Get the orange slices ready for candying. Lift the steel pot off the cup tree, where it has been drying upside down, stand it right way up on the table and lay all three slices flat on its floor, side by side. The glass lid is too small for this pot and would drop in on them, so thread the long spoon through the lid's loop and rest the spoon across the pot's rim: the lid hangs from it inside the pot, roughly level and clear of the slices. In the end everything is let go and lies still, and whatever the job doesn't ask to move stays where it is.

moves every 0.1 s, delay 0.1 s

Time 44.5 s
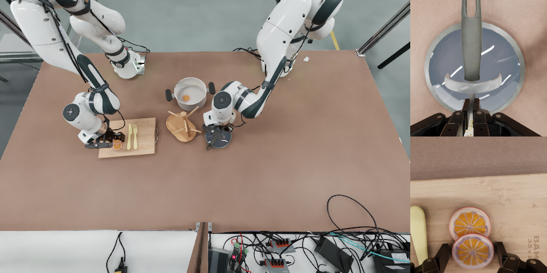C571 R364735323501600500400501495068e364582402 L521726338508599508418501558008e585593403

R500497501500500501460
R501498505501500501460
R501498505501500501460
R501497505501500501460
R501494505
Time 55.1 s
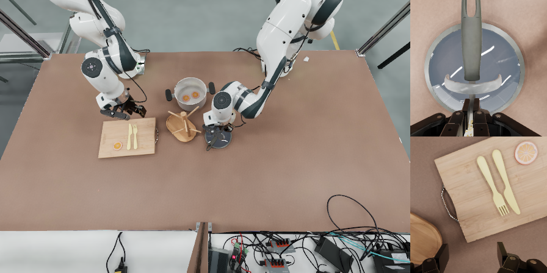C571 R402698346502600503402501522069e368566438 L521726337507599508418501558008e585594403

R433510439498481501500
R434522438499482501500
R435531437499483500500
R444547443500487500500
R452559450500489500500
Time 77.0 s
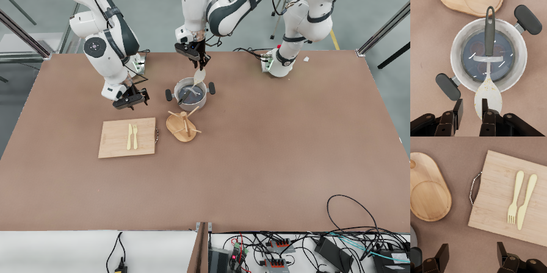C571 R412687354500600500407500463068e367565451 L491677408500600497415502552030e599570439

L534491515504503500500
L518496511504503500500
L506498508505503501500
L499499506505503501500
L496499505505503501500
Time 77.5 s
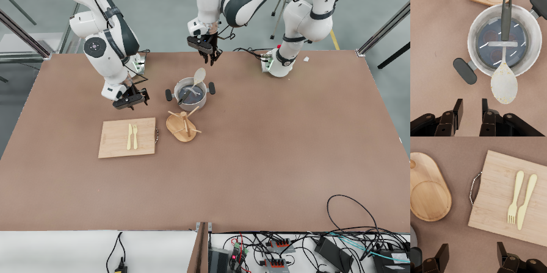C571 R412687354500600500407500463068e367565451 L503674411501600496415503552030e610566447

L495499505505503501500
L495498505505503501500
L496498503504502501500
L496498501503501501500
L496498500
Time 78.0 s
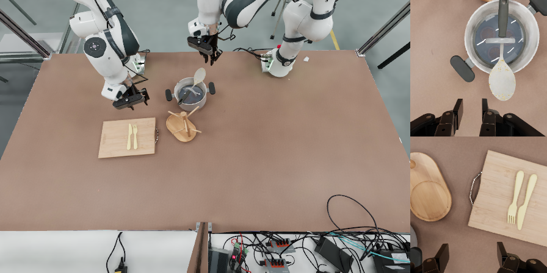C571 R412687354500600500407500463068e367565451 L503674412500600499416501554030e610566447

L496498500
L497498501
L498499501
hold
hold
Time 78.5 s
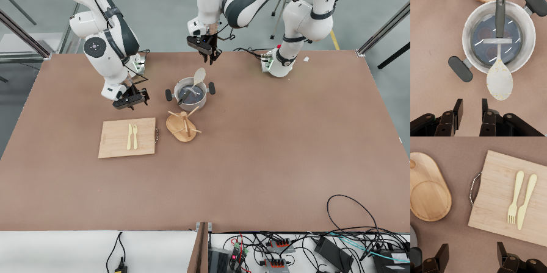C571 R412687354500600500407500463068e367565451 L502673412499600500416499554030e610566447

hold
hold
hold
hold
hold
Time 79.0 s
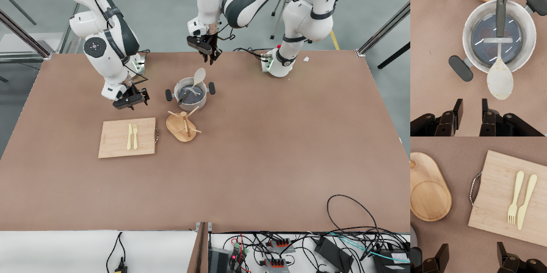C571 R412687354500600500407500463068e367565451 L502673412500600500416499554030e610566447

hold
hold
hold
hold
hold
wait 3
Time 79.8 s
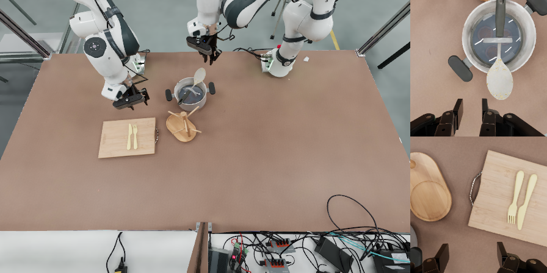C571 R412687354500600500407500463068e367565451 L502673412500600501416499554030e610566447

hold
hold
hold
hold
hold
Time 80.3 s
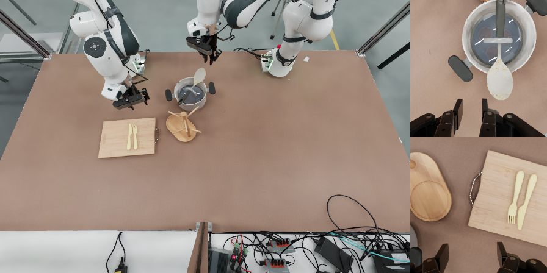C571 R412687354500600500407500463068e367565451 L502673412500600501416499554030e610566447

done
